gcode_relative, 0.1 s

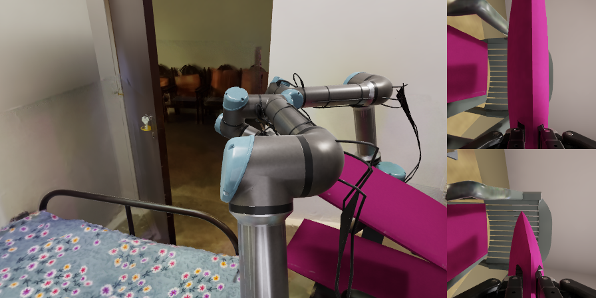R 250 -133 396, -94 17 -29, -30 1 96, 16. L 244 60 398, -95 -5 -30, -30 -1 96, 16. Camera 40 801 770, 52 -76 -40, -83 -56 0

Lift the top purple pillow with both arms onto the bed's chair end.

T1 G91 G1 X6.0 Y-10.7 Z1.2 A0.0 B0.1 C-0.1 S56.0
T2 G91 G1 X0.0 Y0.0 Z0.0 A0.0 B0.0 C0.0 S0.2
